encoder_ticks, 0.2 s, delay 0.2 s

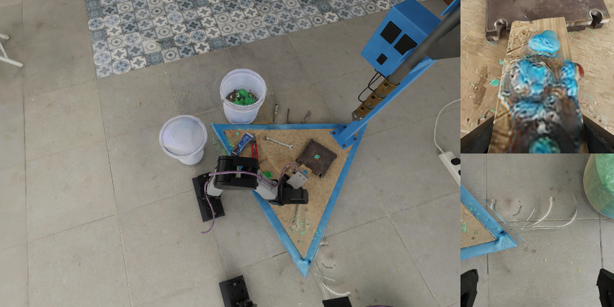R joints -13 74 91 -79 -6 -10, 277 -276 307, 49 -1 -87, -2 -100 0, 90. L joints -24 103 44 3 -35 -40, 382 168 36, 65 34 -68, 47 -89 0, 53. Camera 27 7 1054, 11 35 -93, 96 -30 0
1900,2895,3089,1154,1982,1932,90,1774,3221,2546,2087,1645,1588,53

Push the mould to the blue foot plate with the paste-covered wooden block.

1900,2895,3089,1154,1982,1932,90,1816,3223,2565,2027,1670,1599,12
